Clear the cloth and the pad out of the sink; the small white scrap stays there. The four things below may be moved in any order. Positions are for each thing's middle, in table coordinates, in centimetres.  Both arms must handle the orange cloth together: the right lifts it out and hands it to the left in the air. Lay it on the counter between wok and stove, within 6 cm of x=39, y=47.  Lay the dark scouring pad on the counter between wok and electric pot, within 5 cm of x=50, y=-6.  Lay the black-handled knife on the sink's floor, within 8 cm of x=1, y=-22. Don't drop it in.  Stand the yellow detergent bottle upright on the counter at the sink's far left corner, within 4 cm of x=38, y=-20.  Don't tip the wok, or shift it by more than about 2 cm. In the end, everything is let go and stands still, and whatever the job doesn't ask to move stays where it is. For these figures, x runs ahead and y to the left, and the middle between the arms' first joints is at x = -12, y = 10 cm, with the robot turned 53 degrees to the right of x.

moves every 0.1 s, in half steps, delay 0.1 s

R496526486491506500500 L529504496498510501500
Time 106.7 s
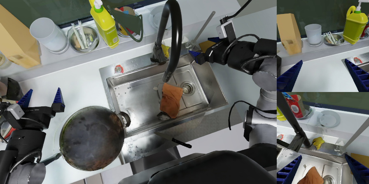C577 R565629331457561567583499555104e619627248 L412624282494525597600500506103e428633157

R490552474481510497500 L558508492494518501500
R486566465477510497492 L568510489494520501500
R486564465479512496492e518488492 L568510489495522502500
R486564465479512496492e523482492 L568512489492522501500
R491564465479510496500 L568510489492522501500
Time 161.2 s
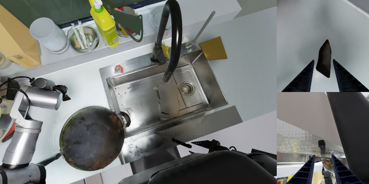C577 R565678220440578517462491408041e609583156 L395682287468591525561500579047e411610206

L527444497
L517466499
L505488502
hold
hold
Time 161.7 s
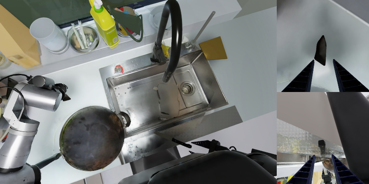C577 R565678220440578517462491408041e609584156 L399673286468591526562499579047e409607206

R481510506
R466520511
R464512512
R472510510
R476512511500498500500
R476510511
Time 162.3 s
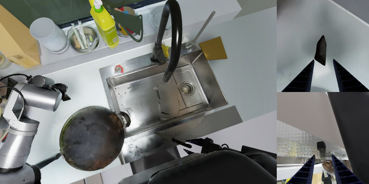C577 R559682222441579517462491408041e609589156 L399673286468591526562500579047e409607206

R481506506
R486504502
R488504503
R488506503
R488506503
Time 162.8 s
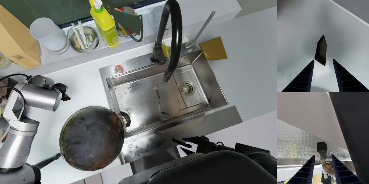C577 R555684223441579516463491408041e609593157 L399673286468591525562500579047e409607206

R490506502
R490506502
R494502501
R496500500501500502460
R497500499500500500460
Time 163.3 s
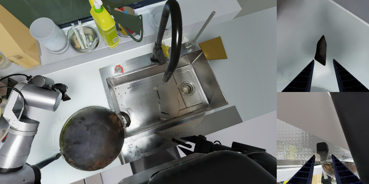C577 R553685224440579516463491408034e609596157 L399673286468591525562500579047e409607206

R499500498500500500473
R500500500500500500483
R500500500500500500483
R499500498500500500483
hold
hold
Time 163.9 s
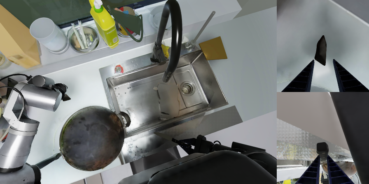C577 R553685224440578517463492407018e609596158 L399673286468591525562500579047e409607206

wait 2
R519486507498498501490 L522488505504510505500
R538470516501494502490 L543476513510520508500
R549472531502480499490 L552472514513524509500
R548478540500470496490 L552474514515524509500
R537482558503466497490 L554474513515524509500
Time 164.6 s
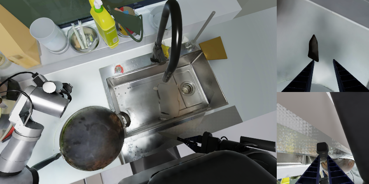C577 R560680228438578510472490404018e618595165 L407668289467587536572498570047e408606204

R528486562501464497490 L554474513513524509500
R511490569503466497490 L554472513513524509500
R500494572504470498490 L554472513513524509500
R488494571504474498490 L554472513513522509500
R483498569502476499490 L555472515514522507500
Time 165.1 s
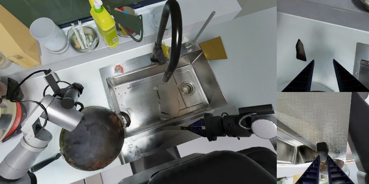C577 R564677244439579493501492400018e636604193 L421661293469578554585498553047e408606202

R478500567503478501490 L556474517514520507500
R478502567502482499490 L554474517513518509500e510518507
R474506564500486500490 L555476519512516508500
R472510565500490500490 L554474522514514507500
R471514561500494500490 L553474525514510507508
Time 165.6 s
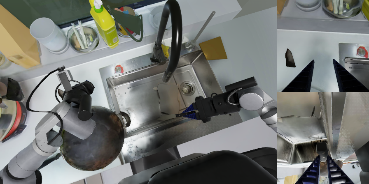C577 R558678261442579484518493402018e638612220 L434653298473568568592499538047e410609204

R468514560 L554474526513508505508
R466522557500498500490 L550476528513508505512
R465526553 L550476528513506505509
R464536547500498500490 L551478530513502505512
R463542541500496500490 L550476532513500505508
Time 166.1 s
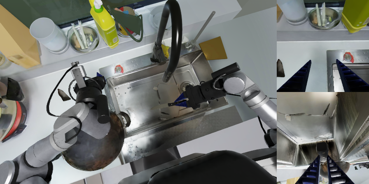C577 R550684276442580482520493402018e631620236 L447647305473558577595500533064e415614212

R463548530500496500490 L547478531513500505511
R465552525499496498490 L545478532513500505508
R466556517499494498490 L545480532513498505512
R467558515 L546478534513498505508
R468560512500496500490 L546480534512500503511
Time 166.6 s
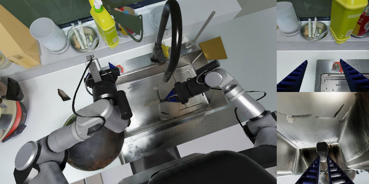C577 R541698282444580480525493403018e619629245 L459641314470546584594500534081e426618224

R468558512500494500490 L543478533512498503508
R469558514 L542480536513498505511
R469558514500496500490 L543480538513498505508
R470560511 L537484543513498505509e547514523
R470560511499498498490 L529486546513500505506e543514518
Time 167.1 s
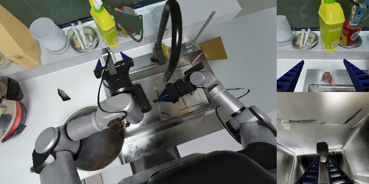C577 R533714285444580477529493405018e607636250 L470635324467534588594500535098e437619232

R484536507 L515496528505500502500
R487528506 L506498528505500502500
R486536504 L507496536507500501500
R483536501 L506498532505500502500
R491522504 L504498523
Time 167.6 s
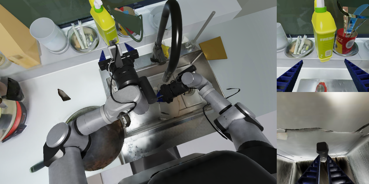C577 R528725286445580477530493405018e597639253 L474633333466527590593500535102e443620236

R495516502 L502500519505500502500
R496516502 L503498521
R496514502 L504502518
R497510503 L503500516503500501500
R495508502 L502500514
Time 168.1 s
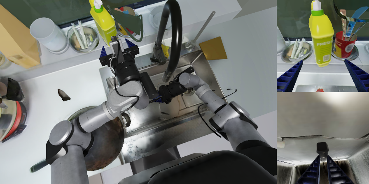C577 R528729286445580477530493405018e592640254 L474633338465523591593500536102e446620237

R495508502 L501500513
R495506502 L500498511503502501500
R496506502 L502498510e505508498
R496504502 L502500510502500499500e508506499
R497502503 L500502504
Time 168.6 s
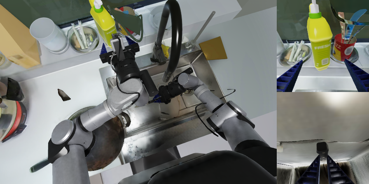C577 R527732286446581477530492405018e590640255 L474633341465521591594501535102e447620238

R497498503
R495498504
R497498503
R496498502
R496496502
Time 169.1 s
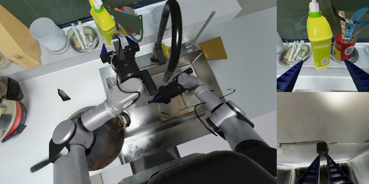C577 R527732286446581477530492405018e589640255 L474633341465521591593500535102e448620238

R497498503
hold
hold
R496496502
R496496502
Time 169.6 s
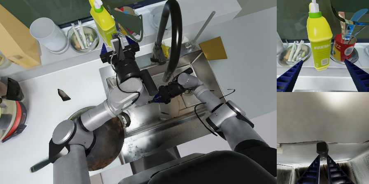C577 R527732286446581477530492405018e589640255 L474633341465521591594500535102e448620238

hold
hold
hold
R500500500500500500523
R500500500500500500523
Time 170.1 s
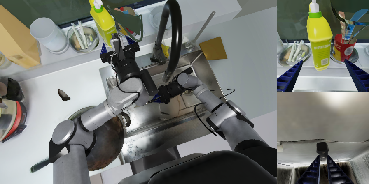C577 R527732286445580477530493405020e589640255 L474633341465521591594500535102e448620238

R500500500500500500518
hold
hold
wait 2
R519456503
R537414505
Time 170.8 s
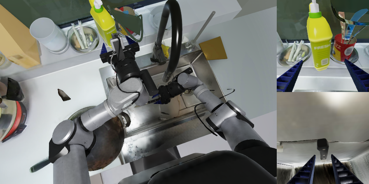C577 R527730286445580476530492405039e591639255 L474633341465521591594500535102e448620238

R554402509
R554406504
R565412508
R570414510
R573416511
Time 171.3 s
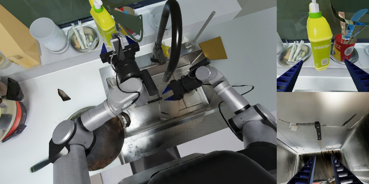C577 R542706288445580476530492405039e611633251 L474633341465521591594500535102e448620238

R572418509
R542454505
R512488503
R500500496
hold
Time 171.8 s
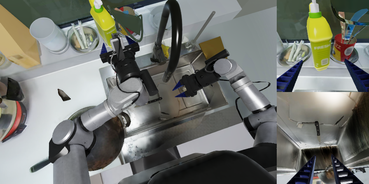C577 R553693290445581477530493405039e620626250 L474633341465521591594500535102e448620238

hold
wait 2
L486500524500498500500
L473500547500494500500
L467500554500490500500
L469500553500490500500
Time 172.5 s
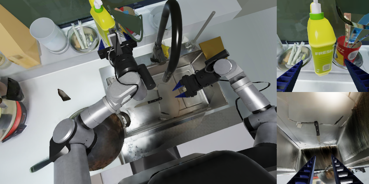C577 R553693290445580477530493405039e620626250 L471633347463521590593500538102e449618239

L481500531
L484498527500494500500
L484500533500494500500
L480498533500494500500
L488500518
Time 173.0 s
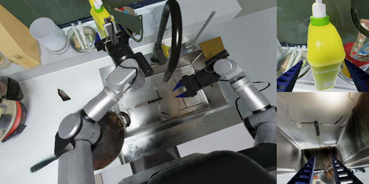C577 R553693290445580477530493405039e620626250 L465633357458521588590500543102e455615243

L491498515500496500500
L492500517
L492498517500496500500
L493498514e515478513
L497498512500496500500e512476512
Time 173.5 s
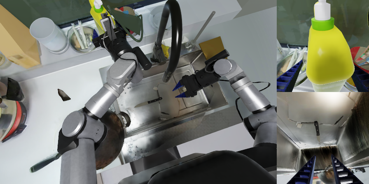C577 R553693290445580477530493405039e620626250 L462634361455521587589499546102e459612245

L492496512
L495500513
L496500511500498500500
L500500504500498500460
L505498502500500500460
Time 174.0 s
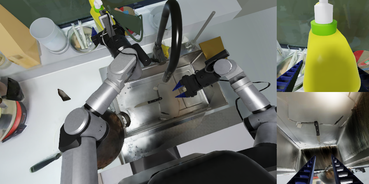C577 R553693290445580477530493405039e620626250 L460633363452521585587500549095e462609247

L503498501500500500460
L500498500500500500460
L502500499500500500460
L502500499500500500460
L503498501500500500460
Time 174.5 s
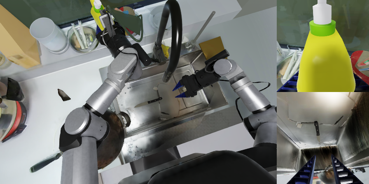C577 R553693290445580477530493405039e620626250 L460633364453521585587499549060e462609247

L503498501500500500460
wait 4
L508480488
L514462476
L512460459503504501490
L506466445503506503490
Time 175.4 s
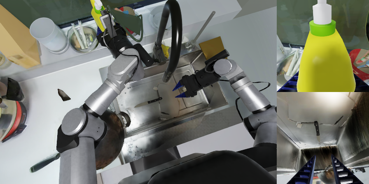C577 R553693290445580477530493405039e620626250 L462631359453523585587500549059e458609246

L503478437
L509478437503506501490
L507478438504506500490
L497482435504504500490
L486488439
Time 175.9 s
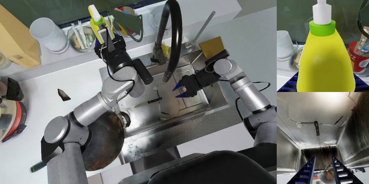C577 R553693290445580477530493405039e620626250 L462628343455523586589500546059e445613240

L476492443
L463500451
L454506457503498501490
L447510465503494501490e467522460
L446512472505494502490e471524460
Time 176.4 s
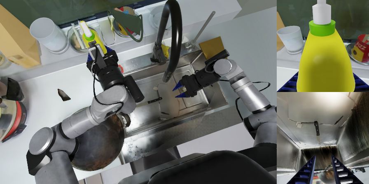C577 R553693290445580477530493405039e620626250 L454631329455523586589501546059e433616231

L442512473504494500490
L442510473504494500490
L445508474504494500490
L445510474505494502490
L442510473505494502490
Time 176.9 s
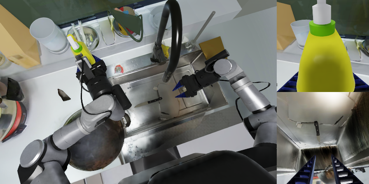C577 R553693290445580477530493405039e620626250 L439639321450523583586501551059e425620221

L444510473504494500490
L450514476504496500490e480512456
L457512482505496502490e487514462
L471504489
L483504497
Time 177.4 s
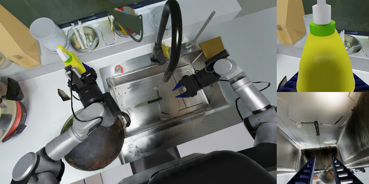C577 R553693290445580477530493405039e620626250 L427646314446523581583500555059e420622211

L492508501
L491514500
L495502502
L497496503
L499498503
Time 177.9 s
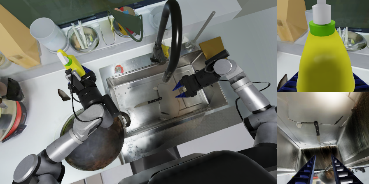C577 R553693290445580477530493405039e620626250 L425651313446523581583500555059e420624209

L499502503
L498502505
L498500505
L499500503
L499494503
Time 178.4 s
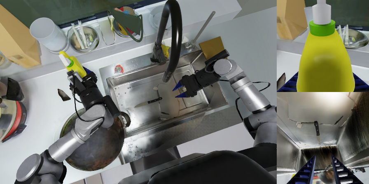C577 R553693290445580477530493405039e620626250 L425654314446522581583500555059e421625209

L499494503
L499494503
L499494503
L498494501
L498494501
L500494500
L500494500
L498494501
L501494502
L500494500
L498494501
L501494502
L500494500
L498494501501500502527
L499494503501500502527
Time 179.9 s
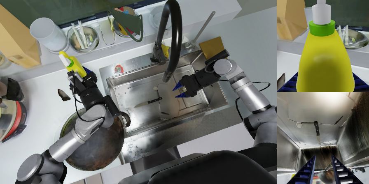C577 R553693290445580477530493405039e620626250 L425654314446521581583500555061e421625209

L500496500500500500522
hold
hold
L497502497
L497502497
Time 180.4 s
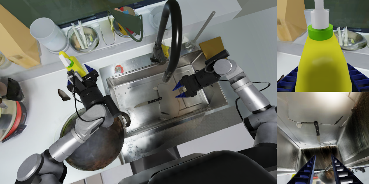C577 R553693290445580477530493405039e620626250 L426653314446521582583500555084e421625209

L511494480
L523486463500502500500
L531484457
L530486454498504501500
L530482456501508502500
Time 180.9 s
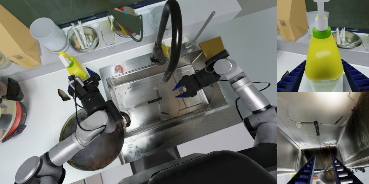C577 R553693290445580477530493405039e620626250 L430649308447520582584500554084e420625206

L527480457503510501500
L520490471500506500500
L525478463503510503500e491506465
L535458447510518507500e483500446
L525476463505512502500
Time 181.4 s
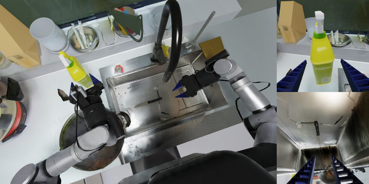C577 R553693290445580477530493405039e620626250 L437642298454515587588500547084e417625200

L509502487
L501506497
L501506497
L502506499
L502506499
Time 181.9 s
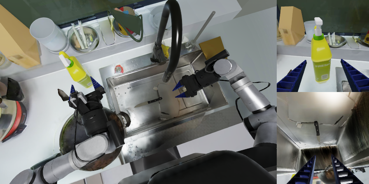C577 R553693290445580477530493405039e620626250 L439640295457513589590499544084e415624196

L501504497
L502504499
L502506499
L501504497
L501504497
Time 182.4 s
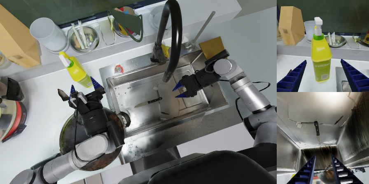C577 R553693290445580477530493405039e620626250 L439640295457513589590499544084e415624196

L502504499
L502504499
L501504497
L501506497
L502504499
